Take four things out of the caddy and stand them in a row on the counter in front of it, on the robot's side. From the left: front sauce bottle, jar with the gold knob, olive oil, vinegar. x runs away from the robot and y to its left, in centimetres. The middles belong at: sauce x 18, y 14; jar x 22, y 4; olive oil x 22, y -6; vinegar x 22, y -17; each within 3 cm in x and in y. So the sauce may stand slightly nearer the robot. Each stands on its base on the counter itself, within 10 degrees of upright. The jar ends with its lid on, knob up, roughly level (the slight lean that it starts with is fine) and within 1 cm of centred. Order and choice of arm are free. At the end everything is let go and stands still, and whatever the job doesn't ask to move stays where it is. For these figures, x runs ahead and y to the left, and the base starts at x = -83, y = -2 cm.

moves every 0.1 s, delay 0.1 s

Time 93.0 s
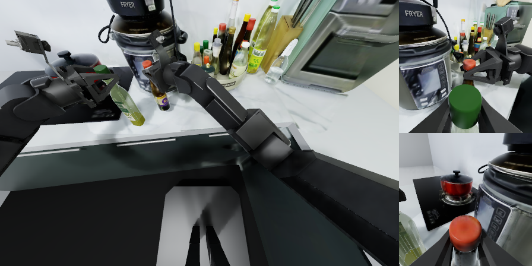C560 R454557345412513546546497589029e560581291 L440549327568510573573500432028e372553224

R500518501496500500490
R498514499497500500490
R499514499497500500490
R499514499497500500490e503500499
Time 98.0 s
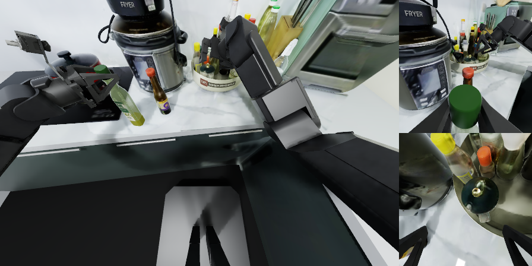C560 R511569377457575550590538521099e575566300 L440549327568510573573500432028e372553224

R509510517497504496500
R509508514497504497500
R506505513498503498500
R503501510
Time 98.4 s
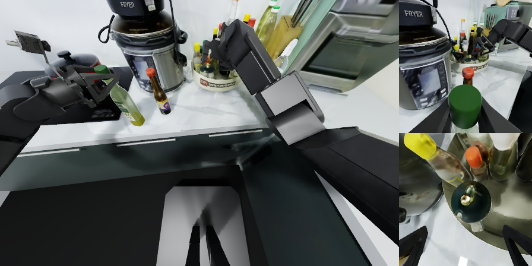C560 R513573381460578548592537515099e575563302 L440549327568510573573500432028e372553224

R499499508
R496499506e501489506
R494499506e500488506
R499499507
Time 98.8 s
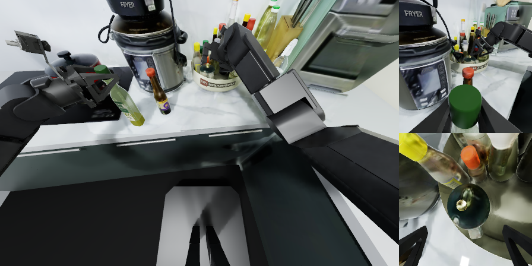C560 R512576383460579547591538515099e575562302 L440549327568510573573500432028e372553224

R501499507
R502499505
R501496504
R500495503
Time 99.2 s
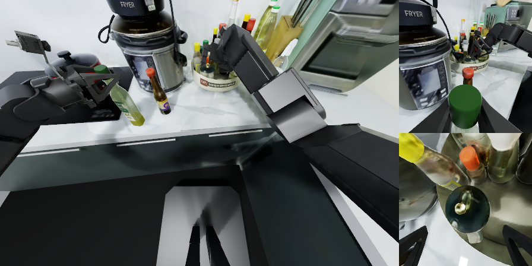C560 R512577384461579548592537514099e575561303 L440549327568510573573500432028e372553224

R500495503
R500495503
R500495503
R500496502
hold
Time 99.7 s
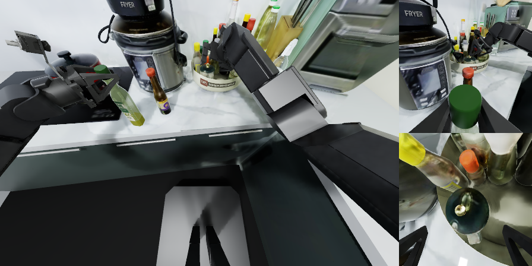C560 R512576385462579548592536514099e575560303 L440549327568510573573500432028e372553224

hold
hold
R497504502
R495507505
R490516508
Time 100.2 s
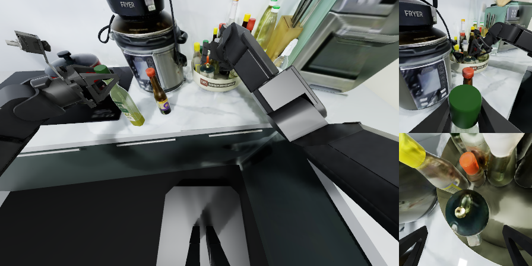C560 R512576386462579549592536514099e574560303 L440549327568510573573500432028e372553224

R487522512500500500500
R489522510
R494519507
R498513506
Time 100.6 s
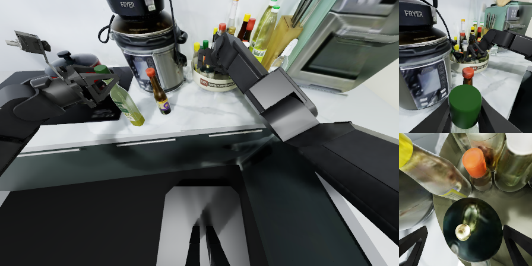C560 R508584390462578549592535515099e569560304 L440549327568510573573500432028e372553224

R499509506
R499507505
R498505504
R499503502500500501460
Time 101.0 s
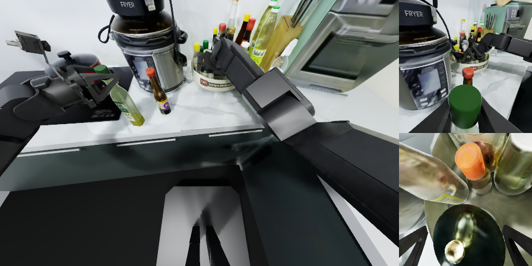C560 R507588392462579549592535515099e568560305 L440549327568510573573500432028e372553224

R499501501500500501460
R499499500500500501460
R499500499500500501460
R499499499500500501460
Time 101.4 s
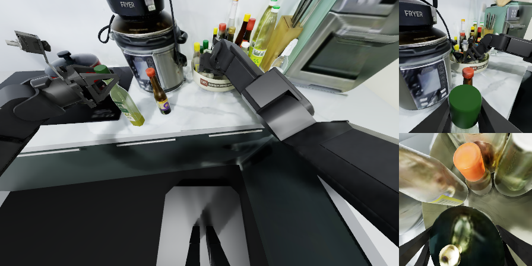C560 R507588393462578549592535515078e567560305 L440549327568510573573500432028e372553224

R499499499499500501460
R501494500
R502488500
R504473500
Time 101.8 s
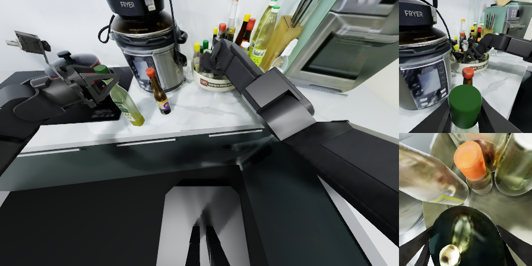C560 R507588392462579548592535515078e567560305 L440549327568510573573500432028e372553224

R506458500
R503443501504499501490
R502436501506499501490
R502449501505499500490
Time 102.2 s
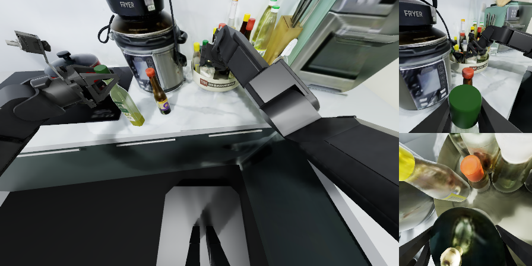C560 R508578391462580546592536513077e568556306 L440549327568510573573500432028e372553224

R503464501504499500490
R505481502
R506488503
R507490503
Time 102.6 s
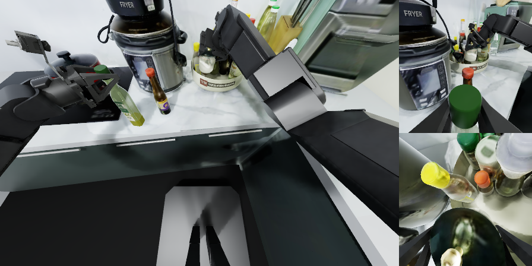C560 R507569390461579547592536515077e569552308 L440549327568510573573500432028e372553224

R507490503
R507490503
R507490503
R505490503
R502492502
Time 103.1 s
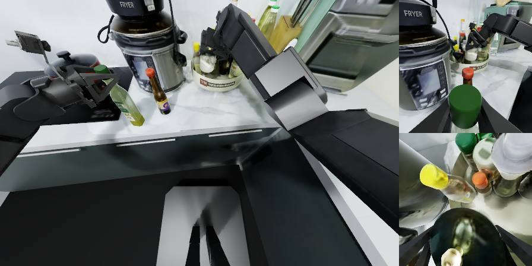C560 R508568391461579547592536515077e570552308 L440549327568510573573500432028e372553224

R501495501
hold
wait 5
R497500494
R494500488500499501490
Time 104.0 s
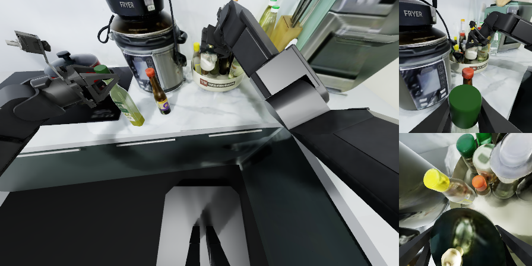C560 R509566391462579549592536515077e570552308 L440549327568510573573500432028e372553224

R487502475501496501490
R483506466500495500490
R482510466499495499490
R480509467499494499490e505507495
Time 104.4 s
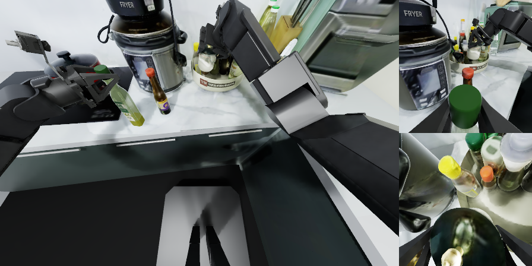C560 R506564383460578548591537517077e572555307 L440549327568510573573500432028e372553224

R479507465500494500490e506505496
R480506463501494499490
R484507474500495499490
R479516475499493499490
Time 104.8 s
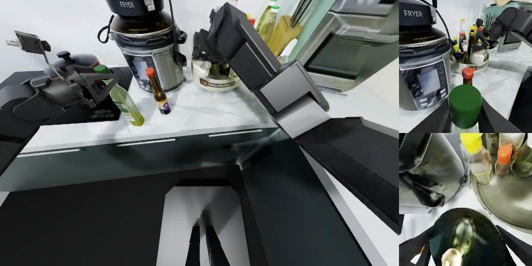C560 R500563372457577547590537522077e574557305 L440549327568510573573500432028e372553224

R476522474498493499490e497507497
R470526468498492499490e496509496
R479520476498493499490
R480522482499494500490
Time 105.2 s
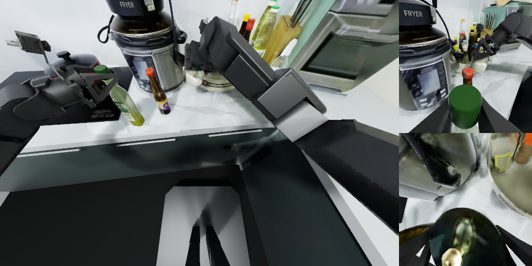C560 R493568363454578544589536529077e573559304 L440549327568510573573500432028e372553224

R474527483499493500490
R469532478497491500490
R472527480496493500490e488508497
R478532484497495500490e491510495
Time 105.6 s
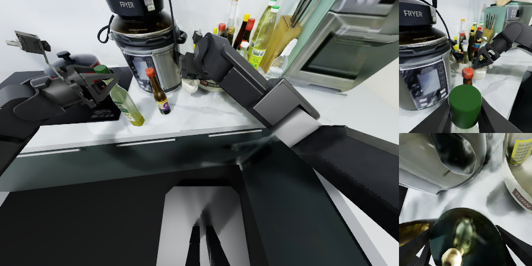C560 R487575359451577541586536536077e571563303 L440549327568510573573500432028e372553224

R486533491499497499490
R488536490497498499490
R488535489496497499490
R488529490497497499490
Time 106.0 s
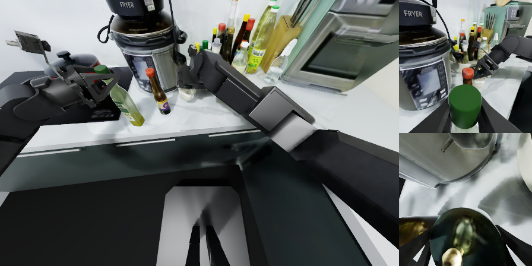C560 R484584357450577540585536538076e570566301 L440549327568510573573500432028e372553224

R490523492497498500490
R490520492
R491519492
R491518491
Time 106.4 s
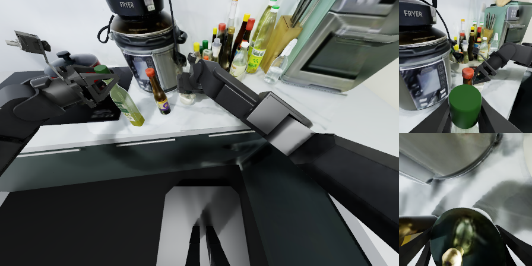C560 R483589357450577539585535539076e570569299 L440549327568510573573500432028e372553224

R491518491
R491517492
R490518491
R491516491
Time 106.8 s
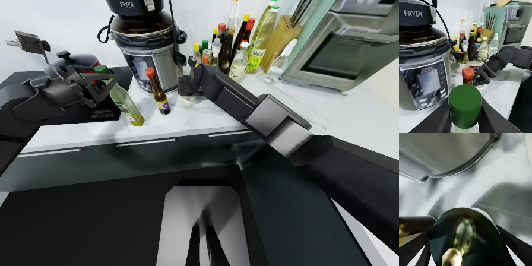C560 R483592358450577539585535539076e570570298 L440549327568510573573500432028e372553224

R490513490
R490510491
R490511491
R490511491
R490510491
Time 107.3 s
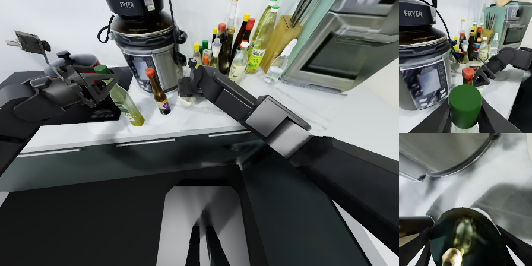C560 R483593357450577539585535539076e570570298 L440549327568510573573500432028e372553224

R493510492
R497509494
R500509496
R500509496
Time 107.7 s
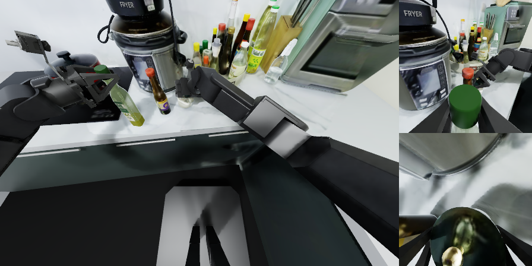C560 R481593356449577539584536540076e568571298 L440549327568510573573500432028e372553224

R500508496498500499525
R500508496498500499525
R501508496498500499522
R501498501
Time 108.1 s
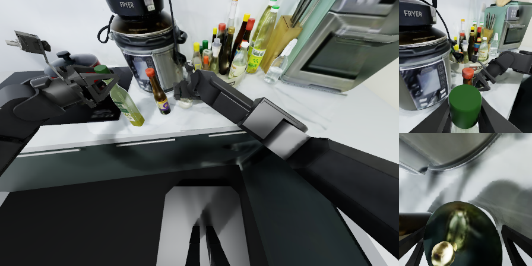C560 R481597355449578537584536540097e568572297 L440549327568510573573500432028e372553224

R500491504
R500492504
R500493503
R502487501
R505482499
R509471496
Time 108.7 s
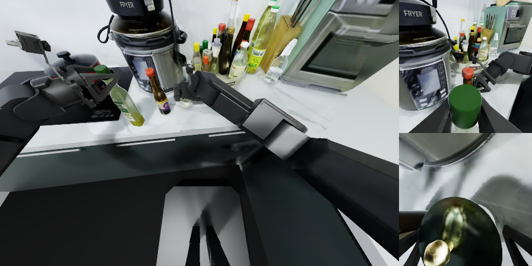C560 R481596353450579535585536539099e569571298 L440549327568510573573500432028e372553224

R514463494
R518464496503501500500
R524466500506502500500
R527468502508503500500
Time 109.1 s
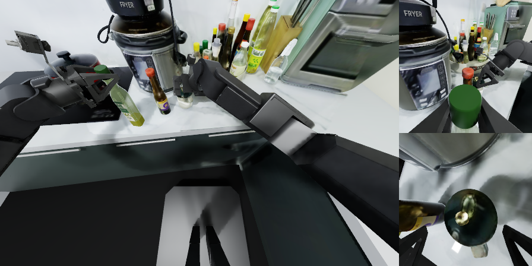C560 R484585350450579535584536539099e572568299 L440549327568510573573500432028e372553224

R532468503508504500500
R536474509512505500463
R539481514515506499463
R538491512512506499477
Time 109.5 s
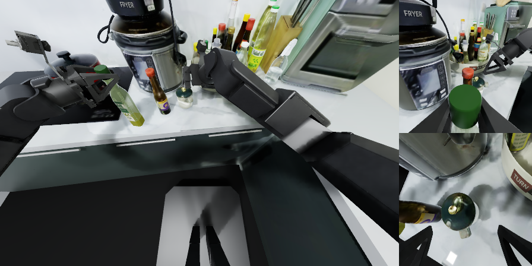C560 R494575352452574548586531540075e580566299 L440549327568510573573500432028e372553224

R538494511512506499500 L505499500
R538496509512507499500 L511499500
R537499508510506498500 L514499499
R537497509511506498500 L528493497502502500490
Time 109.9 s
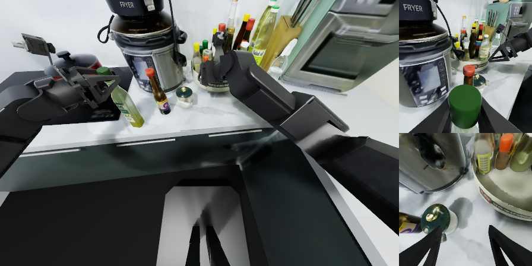C560 R507572357457564563590523538061e590566295 L441550327567512573574499433028e373554225

R540494511513507499500 L538493497
R538497508511506499500 L542491494503503498490
R537499508509506498500 L542491493503503498490
R535497508510506499500 L543492494502502500490
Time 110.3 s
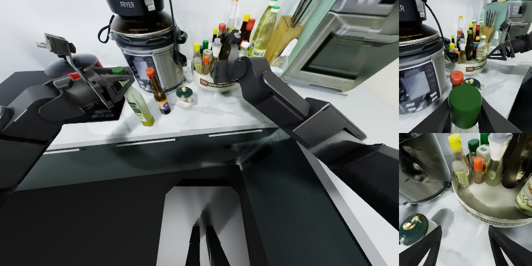C560 R519569362463553576593516534061e598567289 L452550328566513574575500434028e376560230

R536495509511507499500e517508480 L546490493502503499490
R528500505506505498500e512508484 L535489493503504498490
R526501505506505499500 L534490493503503498490
R532496508510506499500 L535493497
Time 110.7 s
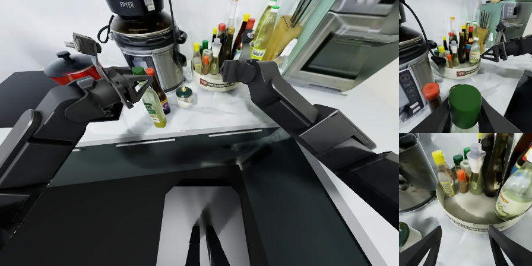C560 R528567365468542585595511530061e603569284 L464550327566513574575500433028e382569238

R541498509510507498500 L546490494502503498490
R531502506506505498500 L536490492502504498490
R530501508506506498500 L534490492502503498490e525520520
R533498511509506498500 L535491496e532523524
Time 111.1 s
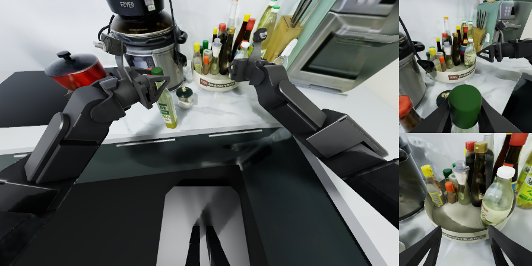C560 R537564368473531591596507526061e608570280 L477550326566513574575500433028e391577247

R541500512510508497500 L545488494503502497490
R533505508506507498500 L535489492503503498490
R523506515503504498500 L532491495502503499490
R518503523503503498500 L534491502
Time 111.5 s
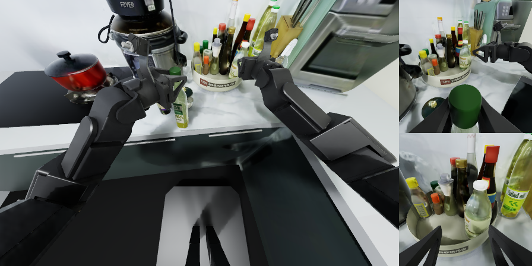C560 R546562372478519596598503521061e610570277 L489550326565513575575501434028e403585255

R522501531504506499500 L543489502502501498490
R516496523504504499500 L533493500e534512519
R506496515 L526495510500501498490
R502498512 L522496524501498499490
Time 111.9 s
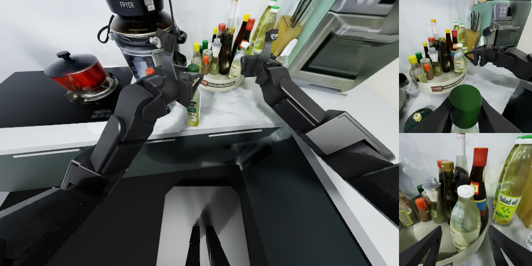C560 R551563380483515597598500518061e609570278 L500548327565511575576501435028e415589263

R501498514e491501507 L526496531501497500490
R501497510e493502504 L520495519
R504497505 L514496520500499500490
R505497502 L509496529500497500490
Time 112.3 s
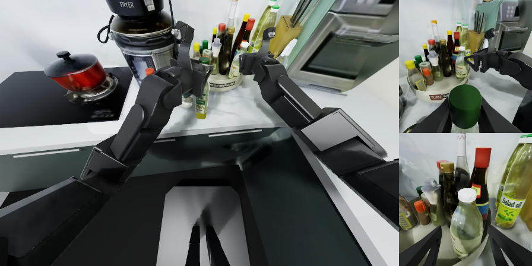C560 R550564384482515597598501518061e607570280 L507548336562511578578501437028e423590270

R505497501 L510494539501496500490
R504497501 L509494527
R503498501 L507500524501498500490
R502499501 L507504525501498500490
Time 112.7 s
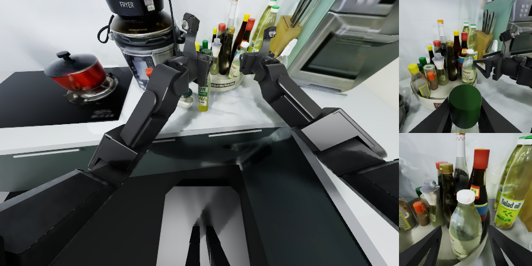C560 R551563384482515597598501518061e607570280 L508548348558511581581501441028e427587276

R502499500 L508505527500498500490
L508501520501498500490
L507503508
L506505501
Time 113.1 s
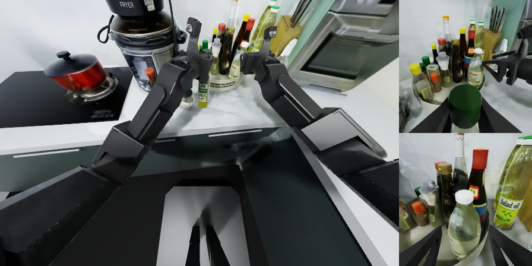C560 R551563384483515597598501517061e607570280 L509552357555511583583500445028e429587278

L506508498
L505510498
L504509498
L503507498
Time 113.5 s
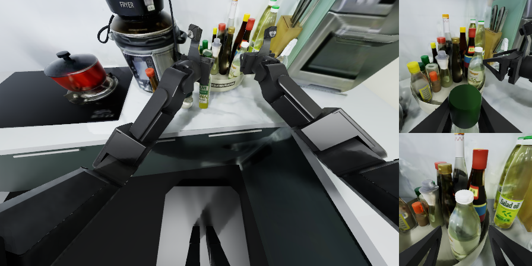C560 R551563384483515597598500517061e607570280 L510555358555510583583500444028e429588277

L503505498
L504507498
L504507498
L504506498
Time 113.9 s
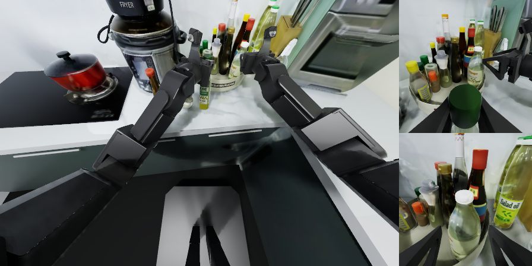C560 R551563384483515597598500517061e607570280 L510556358555508583583500444028e429588276

L504506498
L504505498
L504505498
L504505498
L503505499
